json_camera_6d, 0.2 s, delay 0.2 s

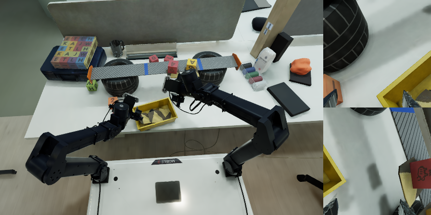R 62 -99 866, -43 -19 88, 25 -96 -9, 57. L -161 -9 912, 12 -46 88, 92 39 8, 65. Camera 858, -3 -55 -84
{"right": {"position": [0.062, -0.099, 0.866], "rotation": [-0.867, -0.181, -0.464, 0.248, -0.965, -0.087], "gripper": 0.057}, "left": {"position": [-0.161, -0.009, 0.912], "rotation": [0.377, -0.799, -0.469, 0.918, 0.388, 0.077], "gripper": 0.065}}

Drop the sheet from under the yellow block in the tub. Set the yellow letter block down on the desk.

{"right": {"position": [0.084, -0.128, 0.868], "rotation": [-0.781, -0.497, -0.378, 0.547, -0.837, -0.030], "gripper": 0.058}, "left": {"position": [-0.107, -0.040, 0.904], "rotation": [0.587, -0.614, -0.528, 0.796, 0.555, 0.239], "gripper": 0.066}}
